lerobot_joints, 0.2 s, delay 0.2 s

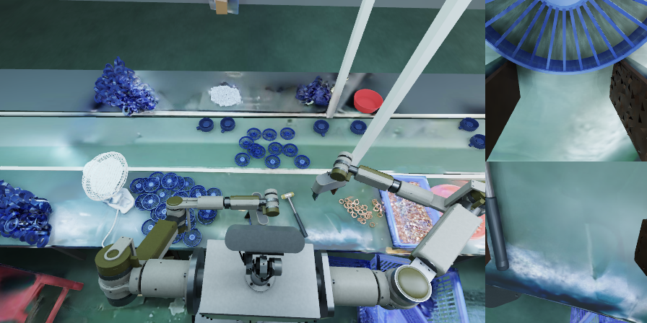R joints -3 42 -113 -93 -88 -136, 424 -308 172, 0 0 -100, 35 -94 0, 84. L joints 30 101 -75 -63 104 -12, 333 23 17, -7 27 -96, -97 -26 0, 51. Camera -113 35 1261, 54 2 -84, 4 -100 0
{"right_j1.pos": -3.0, "right_j2.pos": 42.3, "right_j3.pos": -112.7, "right_j4.pos": -92.8, "right_j5.pos": -88.5, "right_j6.pos": -135.6, "right_grip.pos": 100, "left_j1.pos": 30.1, "left_j2.pos": 100.6, "left_j3.pos": -75.3, "left_j4.pos": -63.1, "left_j5.pos": 103.7, "left_j6.pos": -11.8, "left_grip.pos": 61}

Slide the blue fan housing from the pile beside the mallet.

{"right_j1.pos": -3.0, "right_j2.pos": 42.3, "right_j3.pos": -112.7, "right_j4.pos": -92.8, "right_j5.pos": -88.5, "right_j6.pos": -135.6, "right_grip.pos": 100, "left_j1.pos": 29.7, "left_j2.pos": 105.2, "left_j3.pos": -69.1, "left_j4.pos": -63.1, "left_j5.pos": 102.9, "left_j6.pos": -10.2, "left_grip.pos": 62}
